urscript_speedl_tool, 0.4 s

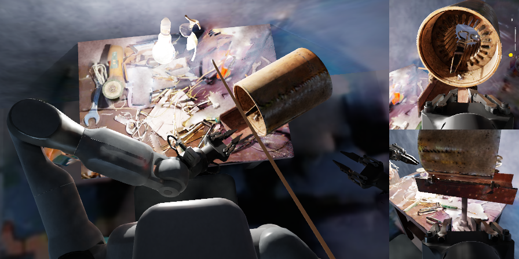R 453 1003 158, -62 53 58, 68 0 73, 39. L 137 994 234, 70 45 56, 68 -17 -71, 22. Camera 1339, 0 97 24, 100 0 0

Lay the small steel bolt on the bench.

speedl(in_tool([0.000, 0.000, 0.000, 0.00, 0.00, 0.00]), a=5) # right
rq_move(140) # right
speedl(in_tool([0.020, -0.004, 0.124, 0.20, -0.03, -0.23]), a=5) # left
rq_move(193) # left
